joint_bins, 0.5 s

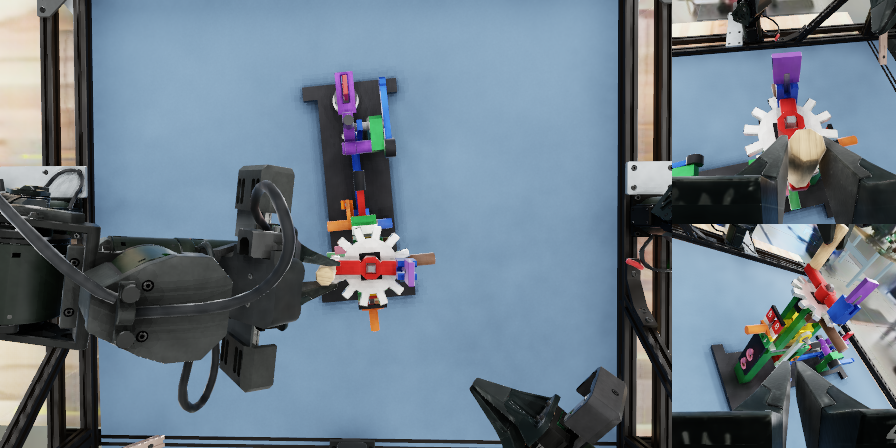R joints 53 106 92 -78 65 60, -181 -138 249, 55 73 -40, 80 -34 49, 3. L joints -7 87 80 -32 -1 0, -54 26 281, -8 -79 -61, -99 11 -1, 17. Camera 4 2 697, -2 3 -100, 0 -100 -3

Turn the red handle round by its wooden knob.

128 128 128 128 128 128 9 112 140 139 128 116 118 0
